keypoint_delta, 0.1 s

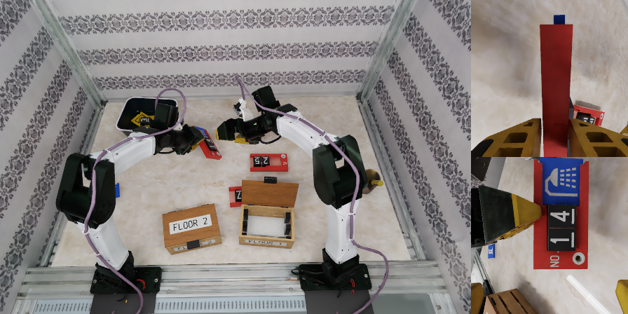R -45 738 571, -80 59 10, 58 71 40, 90. L -151 781 596, 50 72 47, 68 -67 30, 16. Camera 893, -2 83 56, 100 3 0

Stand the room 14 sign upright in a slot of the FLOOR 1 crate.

R494521498500507501514511495 L507487507498502499520482510
